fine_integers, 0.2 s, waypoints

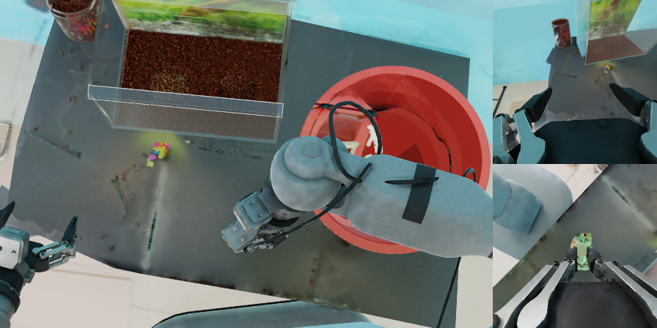R 217 -1 63, -15 27 -95, 87 50 0, 18. L 286 319 123, 75 -24 -61, -31 -95 0, 100. Camera 135 6 1226, 18 -2 -98, -9 -100 0
21744,-70,6350,-14260,-24768,-2325,1816,28641,31930,12329,26690,-4140,13085,10040

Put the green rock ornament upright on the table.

21759,-24,6353,-14273,-24757,-2313,4474,28641,31930,12329,26690,-4140,13085,10040
